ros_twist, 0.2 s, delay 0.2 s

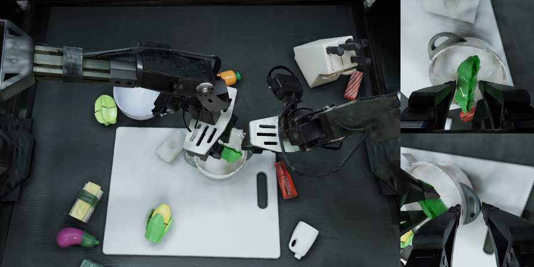R 5 -106 61, 16 44 -88, 10 -90 -43, 25. L -1 -42 71, -18 -17 -97, 89 -44 -9, 31. Camera -225 13 761, 35 -2 -94, -2 -100 1

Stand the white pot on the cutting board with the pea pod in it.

right_twist: {linear: {x: 0.000, y: -0.001, z: -0.002}, angular: {x: -0.01, y: -0.01, z: 0.02}}
right_gripper: {position: 0.000}
left_twist: {linear: {x: 0.003, y: 0.001, z: 0.006}, angular: {x: 0.00, y: 0.00, z: 0.00}}
left_gripper: {position: 0.000}
